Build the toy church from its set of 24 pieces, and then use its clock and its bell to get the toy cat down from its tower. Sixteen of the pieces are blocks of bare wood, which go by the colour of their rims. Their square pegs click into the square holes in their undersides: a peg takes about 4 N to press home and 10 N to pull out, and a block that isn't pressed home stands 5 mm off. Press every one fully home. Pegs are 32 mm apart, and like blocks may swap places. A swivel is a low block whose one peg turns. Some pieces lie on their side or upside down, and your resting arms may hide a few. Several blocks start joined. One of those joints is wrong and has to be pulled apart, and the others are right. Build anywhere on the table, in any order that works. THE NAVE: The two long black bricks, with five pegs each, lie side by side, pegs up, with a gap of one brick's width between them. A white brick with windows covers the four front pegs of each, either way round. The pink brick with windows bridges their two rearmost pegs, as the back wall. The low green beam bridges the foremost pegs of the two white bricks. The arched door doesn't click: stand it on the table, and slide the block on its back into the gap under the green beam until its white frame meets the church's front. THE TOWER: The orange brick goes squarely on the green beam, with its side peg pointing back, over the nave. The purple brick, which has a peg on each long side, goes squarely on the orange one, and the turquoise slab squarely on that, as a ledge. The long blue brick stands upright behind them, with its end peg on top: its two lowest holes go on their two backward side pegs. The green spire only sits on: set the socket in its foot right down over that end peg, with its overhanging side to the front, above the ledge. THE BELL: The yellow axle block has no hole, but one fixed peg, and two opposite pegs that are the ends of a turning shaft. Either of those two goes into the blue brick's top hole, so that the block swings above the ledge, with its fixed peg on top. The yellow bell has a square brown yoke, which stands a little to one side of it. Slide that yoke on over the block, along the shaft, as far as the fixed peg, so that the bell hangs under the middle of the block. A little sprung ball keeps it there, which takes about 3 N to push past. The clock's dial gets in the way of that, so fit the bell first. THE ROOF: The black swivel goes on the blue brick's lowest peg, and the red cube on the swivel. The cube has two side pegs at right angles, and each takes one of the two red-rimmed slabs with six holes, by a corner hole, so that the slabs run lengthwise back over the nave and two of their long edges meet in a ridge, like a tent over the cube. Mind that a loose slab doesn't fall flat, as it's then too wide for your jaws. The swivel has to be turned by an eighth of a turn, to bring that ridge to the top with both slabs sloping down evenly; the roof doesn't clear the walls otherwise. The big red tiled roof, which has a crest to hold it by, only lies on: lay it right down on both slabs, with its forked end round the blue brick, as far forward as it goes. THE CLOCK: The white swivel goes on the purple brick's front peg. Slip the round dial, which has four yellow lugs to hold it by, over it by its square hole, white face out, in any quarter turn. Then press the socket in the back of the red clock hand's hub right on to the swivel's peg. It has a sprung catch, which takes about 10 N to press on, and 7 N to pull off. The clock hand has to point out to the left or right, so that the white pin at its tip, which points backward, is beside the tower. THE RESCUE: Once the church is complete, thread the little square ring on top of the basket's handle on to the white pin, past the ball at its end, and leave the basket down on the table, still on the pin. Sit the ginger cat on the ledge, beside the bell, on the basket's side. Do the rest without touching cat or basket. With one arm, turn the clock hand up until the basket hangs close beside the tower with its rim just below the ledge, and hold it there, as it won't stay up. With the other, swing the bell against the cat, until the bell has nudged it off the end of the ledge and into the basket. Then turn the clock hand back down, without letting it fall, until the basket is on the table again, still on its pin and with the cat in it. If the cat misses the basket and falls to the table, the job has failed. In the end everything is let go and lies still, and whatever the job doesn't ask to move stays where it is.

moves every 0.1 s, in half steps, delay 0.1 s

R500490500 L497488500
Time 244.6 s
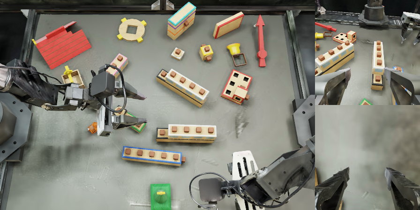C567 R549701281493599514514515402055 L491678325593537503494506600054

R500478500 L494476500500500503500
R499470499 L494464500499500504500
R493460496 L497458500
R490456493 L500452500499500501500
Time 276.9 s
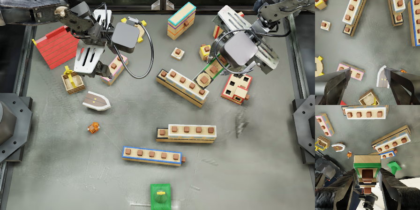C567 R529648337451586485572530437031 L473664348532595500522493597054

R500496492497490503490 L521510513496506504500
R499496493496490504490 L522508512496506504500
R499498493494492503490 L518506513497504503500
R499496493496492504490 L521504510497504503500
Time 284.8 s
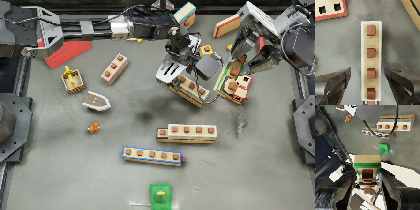C567 R535635328441573465581552473031 L517697354524596487556497583054

L497520497
L500514497
L500508497
L500506497
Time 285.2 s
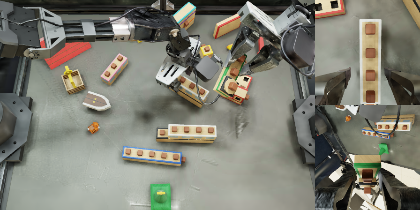C567 R535635328441573465581552473031 L517699354522597486556499583054

hold
hold
hold
hold
L500498500501500501460
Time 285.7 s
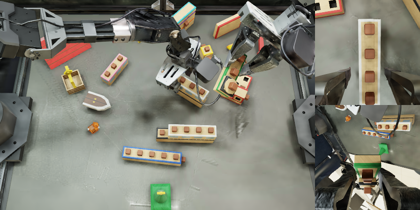C567 R535635328441573465581552473031 L517700354522597486556499583054

L500500500500500500460
L501498501500500500460
L503496503500498500470
L503498500500500500470
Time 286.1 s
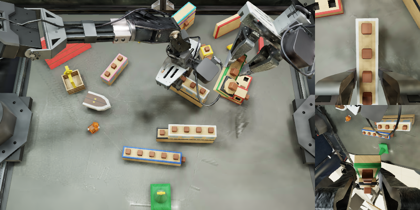C567 R535635328441573465581552473031 L517700354521597486557499582031

L501498501500500500470
hold
L501496501
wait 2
L506482503500500497490
L510466504503498494490
L510458504503500494490
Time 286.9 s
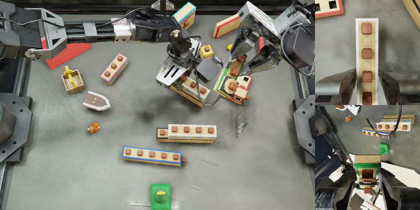C567 R535635328441573465581552473031 L517699354521597486557499582031

L510448504501500493490
L507444501501500493490
L507440501501500493490
L506440500
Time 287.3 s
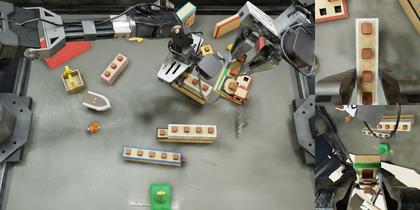C567 R535635328441573465581552473031 L518695354522597487557498582031

L504440501
L501454513503490494490
L500470523506480492490
L497484537507468490490
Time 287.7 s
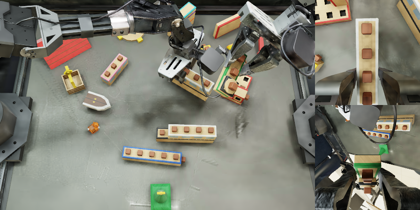C567 R535635328441573465581552473031 L518690355523596488554498584031

L491494548509462489490
L482494548507456487490
L474496542506454489490
L462490515501454493490
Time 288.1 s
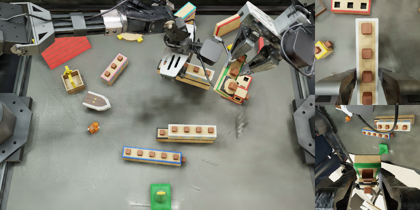C567 R535635328441573465581552473031 L517691360530595497532492594031

L453488487499456496490
L448484461497464500490
L448482439496472501490
L450484426493478504490
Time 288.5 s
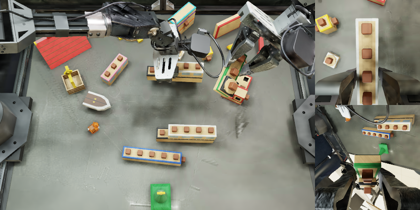C567 R535635328441573465581552473031 L509691358530595504505494600031

L465486450497488503490
L462494459499488504490
L459500461497484506490
L458502457497486506490
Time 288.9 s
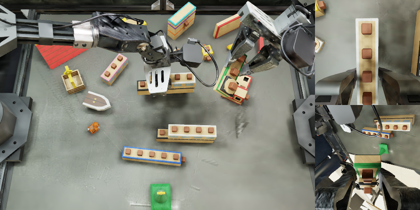C567 R535635328441573465581552473031 L503690349527596504494498600031

L472498469499494501490
L480510483
L487520493500498500490
L489522494
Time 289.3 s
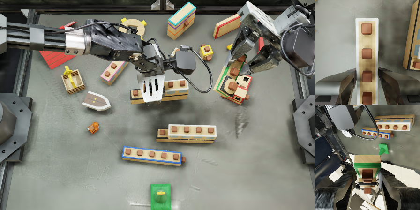C567 R535635328441573465581552473031 L499691344526597504489499599031

L492518494
L492520494
L493522496
L493524493
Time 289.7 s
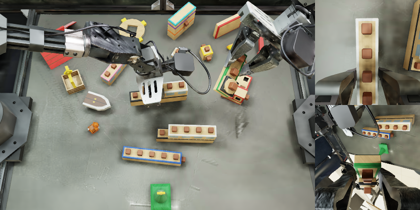C567 R535635328441573465581552473031 L499693344527596504488499599031

L493526493
L492528491
L492528491
L492522494
